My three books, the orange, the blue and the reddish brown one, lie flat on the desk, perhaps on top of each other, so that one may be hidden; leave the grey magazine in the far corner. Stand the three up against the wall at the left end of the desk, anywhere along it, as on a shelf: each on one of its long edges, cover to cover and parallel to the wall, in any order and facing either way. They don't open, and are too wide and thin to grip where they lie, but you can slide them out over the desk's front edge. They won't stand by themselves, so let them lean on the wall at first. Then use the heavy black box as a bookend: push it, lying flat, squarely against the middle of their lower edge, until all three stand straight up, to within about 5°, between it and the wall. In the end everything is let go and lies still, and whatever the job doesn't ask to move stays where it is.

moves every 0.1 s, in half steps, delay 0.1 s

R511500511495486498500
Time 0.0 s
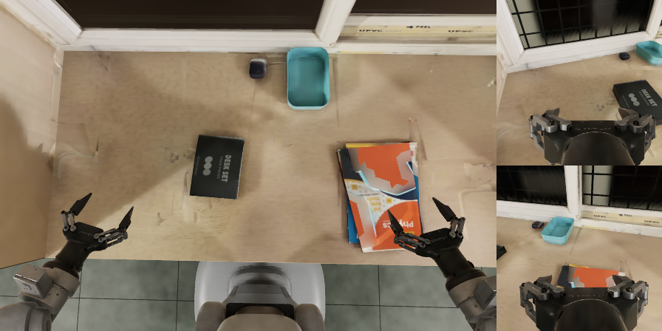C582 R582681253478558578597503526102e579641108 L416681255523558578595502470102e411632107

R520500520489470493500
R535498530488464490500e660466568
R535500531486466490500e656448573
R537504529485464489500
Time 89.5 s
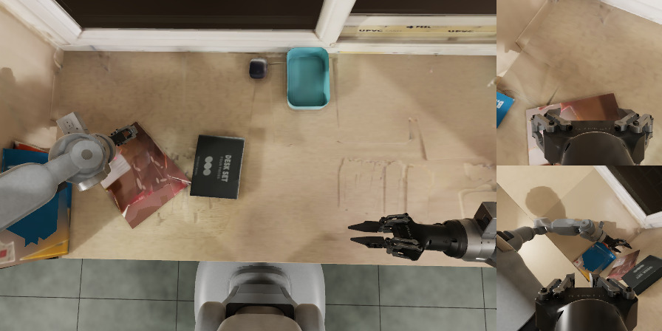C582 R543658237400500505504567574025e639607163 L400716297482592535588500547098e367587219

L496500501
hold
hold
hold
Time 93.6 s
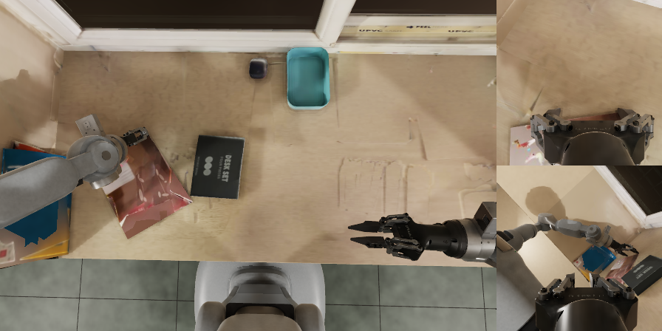C582 R543658237400500505504567574025e639607163 L404728300485592537593500537099e374588229

L540504465497514499500
L538504464497514499500
L535504463497514499500
L535504461497514499500
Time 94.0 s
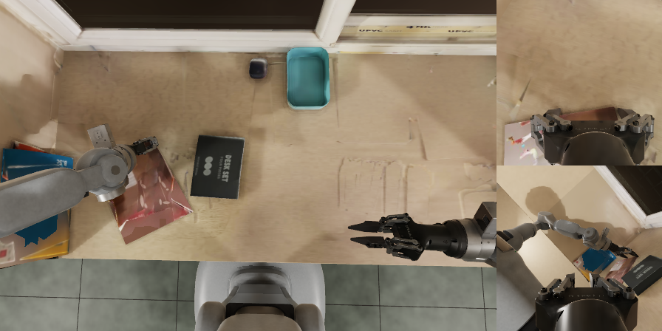C582 R543658237400500505504567574025e639607163 L411728295489591539596500527099e375586230

L534504459497514499500
L533504458497514499500
L531504456497512499500
L530504454498512501500
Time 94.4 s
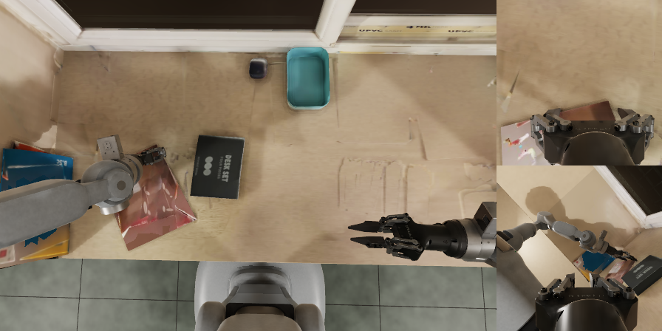C582 R543658237400500505504567574025e639607163 L417728289493591540598500518099e374586230

L527504453498514501500
L527504453497516499500
L525504452497516499500
L522504451497514499500
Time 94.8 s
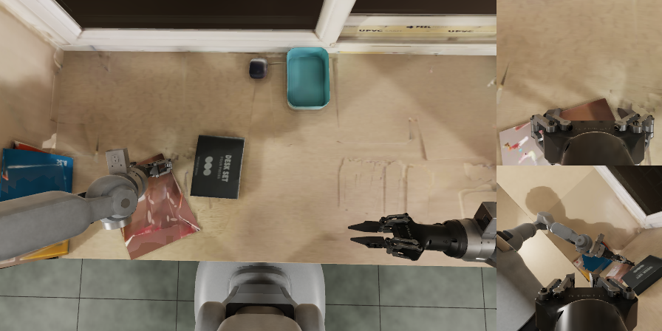C582 R543658237400500505504567574025e639607163 L423728281497591541600500507099e374585229

L515504449497510499500
L508504448
L505504445
L505504445
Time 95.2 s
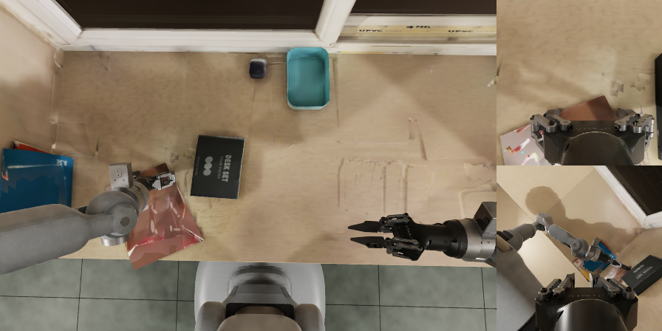C582 R543658237400500505504567574025e639607163 L425728274499591541600500503099e372585227

L503504445
L502504444
L502474461
L503444480
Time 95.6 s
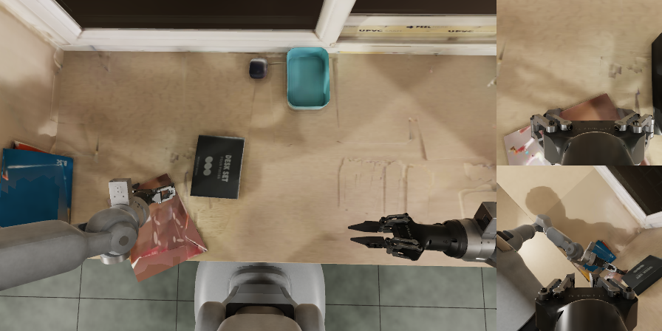C582 R543658237400500505504567574025e639607163 L425726263498592539600501503099e369585221

L506446493503486490491
L505470485506472483491
L501484474507468480482
L502480478507468480487
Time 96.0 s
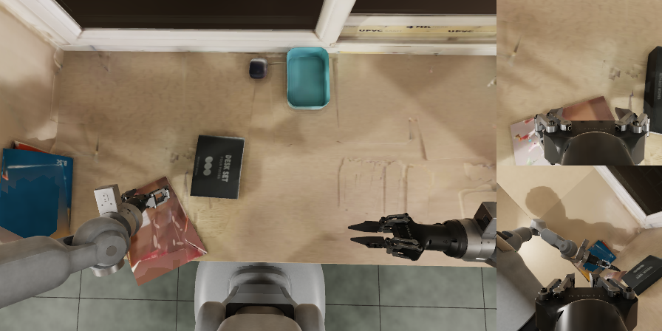C582 R543658237400500505504567574025e639607163 L425719262500591542599493516089e364584211

L504480477507468480480
L505480479509466479486
L503486469509468477482
L504488460509470477488
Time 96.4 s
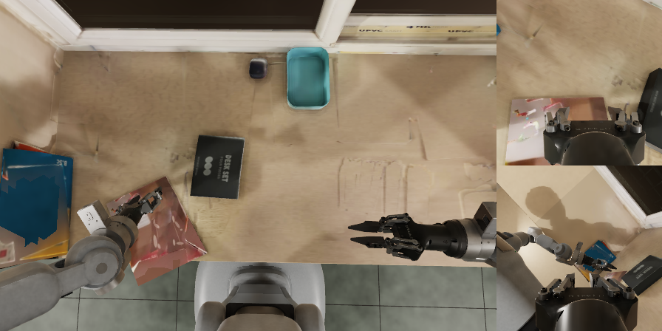C582 R543658237400500505504567574025e639607163 L425715258502587549590477537067e359589194

L502490454510470477486
L504490449514472475491
L502494437514472475490
L502496433516474475494
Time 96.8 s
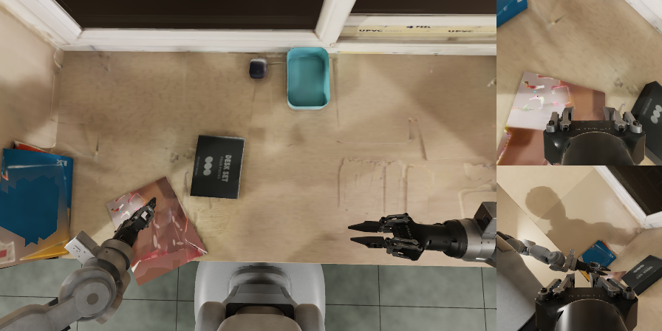C582 R543658237400500505504567574025e639607163 L425713250505582558575459552051e358595167

L503498428516476475494
L499502423516476475500
L494506421517478477500e565496360
L491508420517478478500e575496365
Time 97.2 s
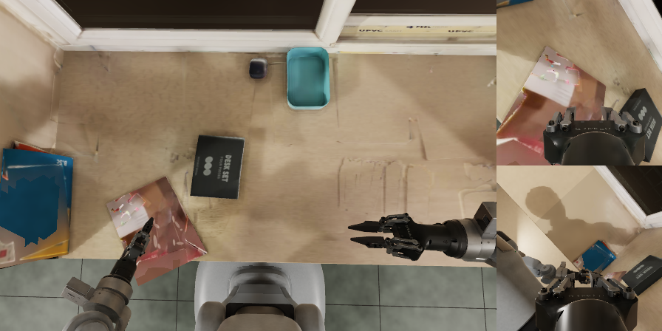C582 R543658237400500505504567574025e639607163 L426711236510571570556438555045e365596142

L491510443510484486500
L494510445510488486500
L498504439516486481500
L494514434510486486500e557498436
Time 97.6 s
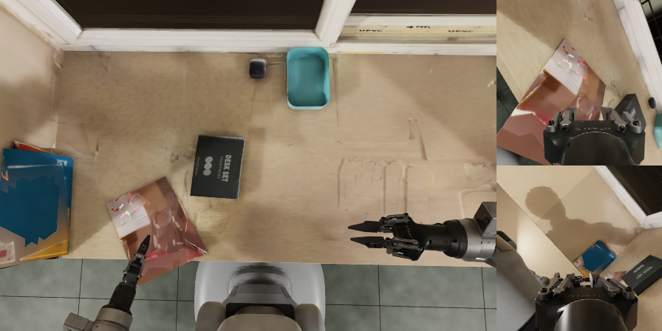C582 R543658237400500505504567574025e639607163 L425711225511561579540425553044e376595123

L494512438512486487500e560504439
L497506435517484483500
L494514438510488486500
L495512442510488486500
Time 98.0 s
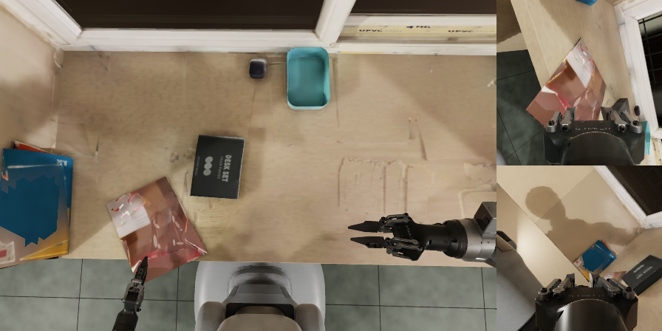C582 R543658237400500505504567574025e639607163 L425712213509551585526416548044e388595111

L498506443515486484500
L497514437511486485500
L495512464505494492500
L498508473504496494500
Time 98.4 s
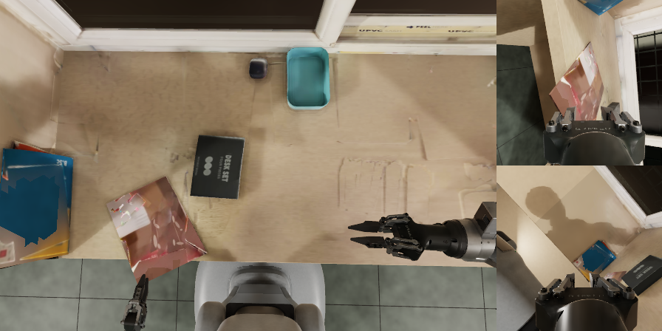C582 R543658237400500505504567574025e639607163 L424713202506543590513410542044e396598105

L499502475508494493500e528510483
L501506470505492492500e530510482
L499506475504494494500
L500504483505496496500
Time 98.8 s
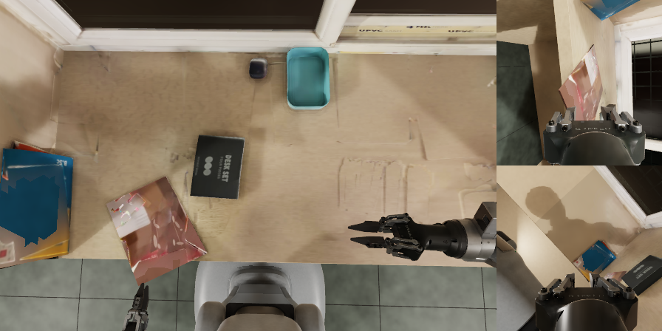C582 R543658237400500505504567574025e639607163 L424713197505538592507408538044e400599103

L501504485503498497500
L501502487502498495500
L501502487502496495500
L501502487
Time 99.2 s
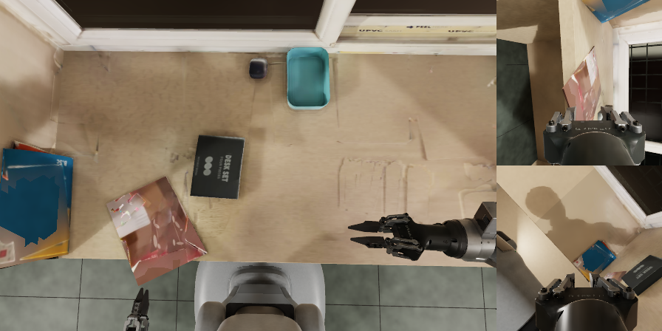C582 R543658237400500505504567574025e639607163 L424713195504536593503407536044e401601102

L502502489503498497500
L500502494
L500504496
hold
